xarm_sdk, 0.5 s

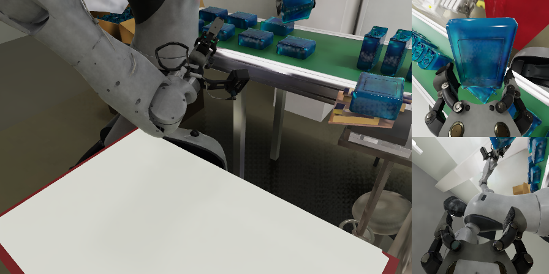R 199 -221 233, 17 92 34, -43 38 -82, 119. L 351 198 182, 34 -70 -62, -94 -28 -20, 103. Camera 437 -924 501, -29 74 -61, 94 33 -5
right.set_servo_cartesian([199.4, -220.7, 233.1, -67.2, 27.7, 0.9])
right.set_gripper_position(841)
left.set_servo_cartesian([350.5, 198.2, 182.0, -161.9, -49.1, -87.3])
left.set_gripper_position(729)

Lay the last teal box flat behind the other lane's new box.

right.set_gripper_position(850)
left.set_servo_cartesian([368.1, 271.7, 167.6, -173.9, -40.0, -61.1])
left.set_gripper_position(442)
